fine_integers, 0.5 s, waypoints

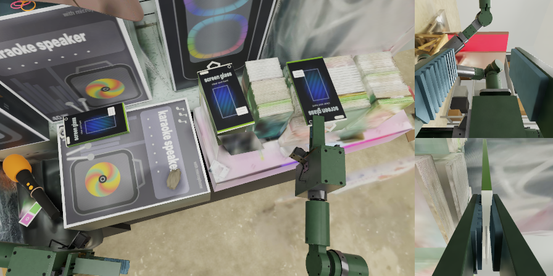R 700 -407 149, 92 -38 0, 0 -1 100, 6. L 527 52 148, -36 -93 0, 0 0 100, 45. Base. Camera 526 -116 713, 33 -9 -94, -26 -97 0
70013,-40701,14936,13758,9158,9185,580,52668,5233,14780,15491,-2904,-2829,4471,0,0,0

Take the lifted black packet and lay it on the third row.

70054,-40605,14248,13796,9059,9329,0,53654,4500,14176,16594,-3067,-2022,4506,-10,-15,-1
